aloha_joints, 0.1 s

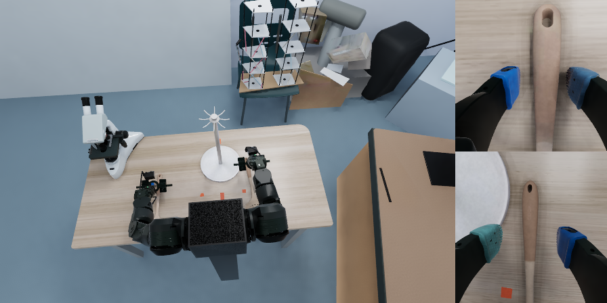R joints 26 11 -10 62 17 -1 -49, 385 -168 87, 47 1 -88, 1 -100 -1, 55. L joints -23 -36 23 41 -40 -13 24, 351 295 18, 47 -1 -88, -4 -100 -1, 44. Camera -174 -26 1219, 49 -3 -87, -11 -99 -2
[-0.398, -0.634, 0.407, 0.721, -0.692, -0.219, 0.416, 0.48, 0.446, 0.186, -0.181, 1.087, 0.304, -0.018, -0.850, 0.60]

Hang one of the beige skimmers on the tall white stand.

[-0.423, -0.608, 0.423, 0.656, -0.676, -0.233, 0.383, 0.42, 0.446, 0.186, -0.181, 1.087, 0.304, -0.018, -0.850, 0.60]
